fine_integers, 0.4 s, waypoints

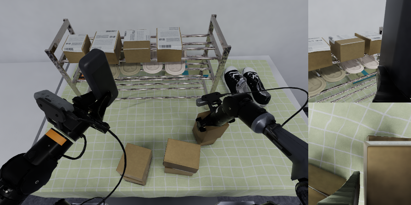R 315 -202 140, 20 7 -98, 30 -95 -1, 93. L 257 150 420, 86 -51 0, -51 -86 1, 24. Camera -5 7 749, 58 3 -82, 0 -100 -3
31540,-20196,13952,-30482,-4617,-3277,9315,25673,15041,41970,19165,-5179,19170,2391

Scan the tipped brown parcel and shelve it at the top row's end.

31207,-20411,13691,-30853,-4583,-1253,6004,25883,14938,41786,19307,-5181,19043,0
